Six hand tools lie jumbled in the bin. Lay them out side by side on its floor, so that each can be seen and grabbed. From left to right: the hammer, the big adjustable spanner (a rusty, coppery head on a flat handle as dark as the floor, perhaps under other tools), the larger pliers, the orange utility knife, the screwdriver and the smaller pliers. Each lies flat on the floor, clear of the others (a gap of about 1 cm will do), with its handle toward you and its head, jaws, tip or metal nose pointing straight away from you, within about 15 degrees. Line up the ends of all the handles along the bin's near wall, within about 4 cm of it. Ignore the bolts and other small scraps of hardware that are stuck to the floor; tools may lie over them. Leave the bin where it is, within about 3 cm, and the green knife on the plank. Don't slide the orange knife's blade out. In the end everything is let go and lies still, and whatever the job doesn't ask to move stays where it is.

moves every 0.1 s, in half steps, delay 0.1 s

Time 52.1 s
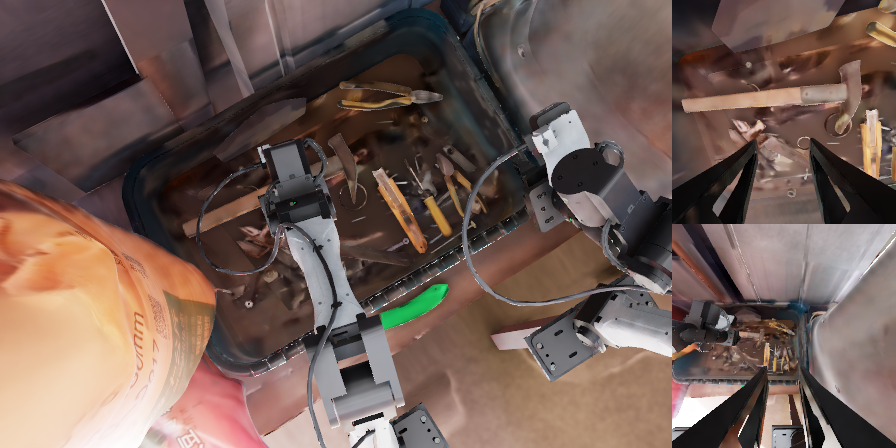C581 R561765312464571560585499553035 L486854312492597524598504517058

L525510536489648491500
L526508534488648493506
L527508530488646493500
L528512520488638493505
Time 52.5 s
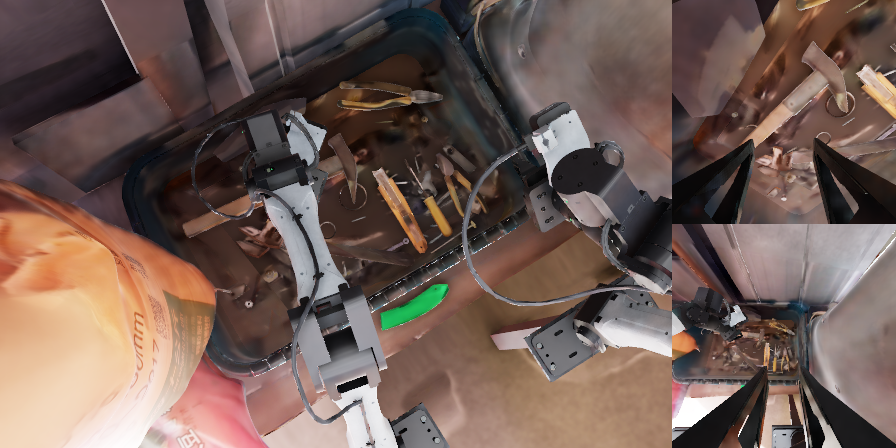C581 R561765312464571560585499553035 L484854322505598519587505451065

L528514513488632493500
L531530497488600490500
L530546488489570488500
L529552480490540487500
